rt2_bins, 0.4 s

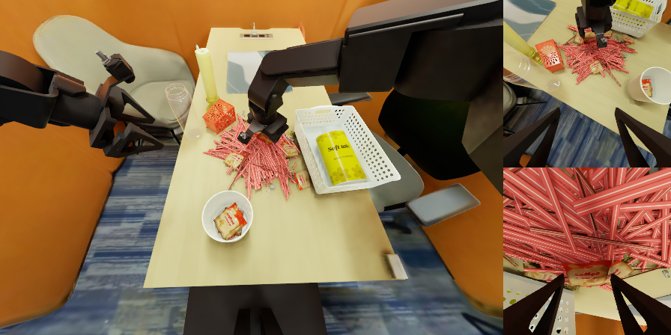R 589 -46 38, 15 -17 -97, 74 67 0, 69. L 464 226 187, 29 -55 -79, -88 -47 1, 82. Base. Camera 221 24 444, 51 -2 -86, -2 -100 1

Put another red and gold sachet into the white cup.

0 128 128 127 127 129 129 90 128 128 128 128 128 128 47 128 128 128
